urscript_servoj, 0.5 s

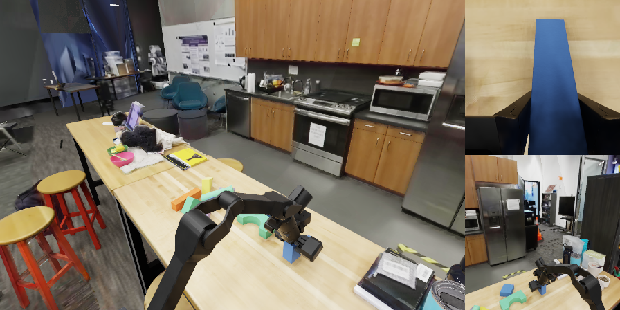R joints -18 127 98 -35 1 1, 499 -168 47, 41 -15 -90, -33 -94 0, 32. Camera -104 -313 665, 77 48 -43, 52 -86 -3
servoj([-0.3204, 2.2213, 1.7144, -0.6117, 0.0133, 0.0116])
rq_move(160)

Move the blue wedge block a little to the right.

servoj([-0.3260, 2.2458, 1.7333, -0.6054, 0.0085, 0.0108])
rq_move(255)
